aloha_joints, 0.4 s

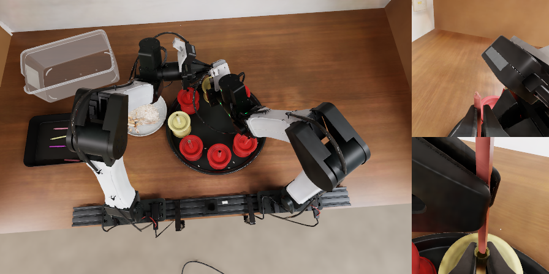R joints 32 100 41 32 9 4, 404 -34 114, 83 32 -45, 36 -93 0, 9. L joints -16 117 65 35 70 9, 409 -21 178, 8 -99 -10, -99 -10 14, 3. Camera -8 11 812, 29 -1 -96, -7 -100 -1
[-0.275, 2.051, 1.130, 0.603, 1.216, 0.155, 0.04, 0.553, 1.753, 0.715, 0.556, 0.166, 0.076, 0.10]

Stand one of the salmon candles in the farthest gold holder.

[-0.275, 2.070, 1.118, 0.631, 1.209, 0.132, 0.00, 0.559, 1.753, 0.715, 0.552, 0.170, 0.075, 0.04]
